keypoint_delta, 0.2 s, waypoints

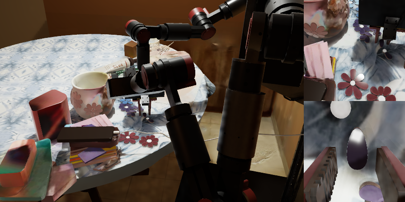R -30 653 975, 0 100 0, -100 0 -9, 27. L -67 459 793, -20 57 80, 97 0 25, 70. Camera 666, 0 53 85, 100 1 0

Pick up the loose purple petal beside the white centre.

R500504501500500497500500499 L501501500497499501498500499
